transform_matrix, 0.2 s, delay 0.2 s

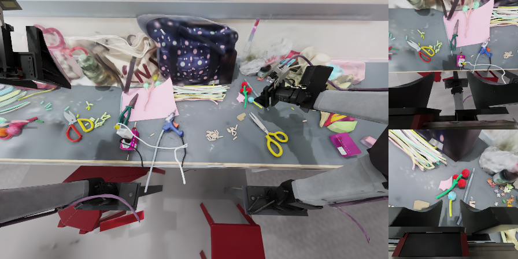R 436 -315 72, 66 54 -52, 67 -73 10, 47. L 270 363 318, 49 -1 -87, 1 -100 1, 87. Camera 46 -14 549, 40 2 -92, 2 -100 -1
right matrix: 0.332 0.672 0.661 0.436 0.414 -0.734 0.538 -0.315 0.848 0.095 -0.522 0.072; gripper: 0.047
left matrix: 0.872 0.008 0.489 0.270 0.012 -1.000 -0.005 0.363 0.489 0.011 -0.872 0.318; gripper: 0.087

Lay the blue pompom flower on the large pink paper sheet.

right matrix: 0.420 0.670 0.613 0.432 0.389 -0.743 0.545 -0.321 0.820 0.010 -0.572 0.027; gripper: 0.028
